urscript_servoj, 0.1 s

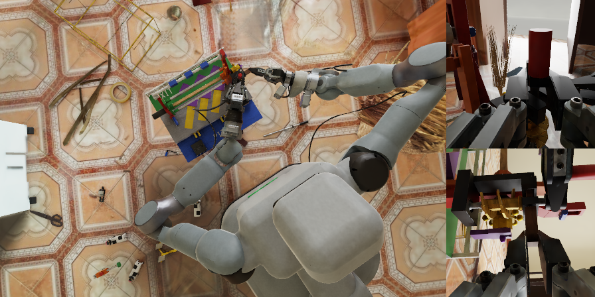R joints -146 -18 55 109 -20 -2 55, 456 -192 448, 74 68 -1, 1 0 100, 10. L joints 23 -57 55 -112 -42 -5 -37, 466 -149 472, 74 -67 0, -67 -74 1, 15. Camera 223 91 1533, 4 -3 -100, -56 -83 0
servoj([-2.5429, -0.3157, 0.9607, 1.8940, -0.3460, -0.0434, 0.9629]) # right
rq_move(230) # right
servoj([0.4006, -0.9914, 0.9553, -1.9616, -0.7373, -0.0901, -0.6501]) # left
rq_move(217) # left

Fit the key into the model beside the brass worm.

rq_move(236) # right
rq_move(221) # left
